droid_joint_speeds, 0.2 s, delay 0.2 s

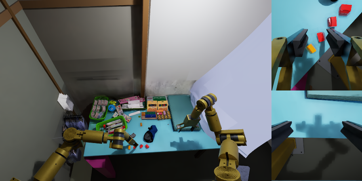R joints -47 42 86 -100 57 135 28, 436 -451 151, 3 1 -100, 2 -100 -1, 91. L joints 5 100 9 -71 -76 71 -51, 396 -49 74, 18 -22 -96, -75 -66 1, 38. Camera -41 -56 1217, 65 -2 -76, -5 -100 -1

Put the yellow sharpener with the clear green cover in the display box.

[0.00, 0.00, 0.00, 0.00, 0.00, 0.00, 0.00, 0.00, -0.07, -0.10, -0.08, -0.06, -0.12, 0.16, 0.03, 0.58]
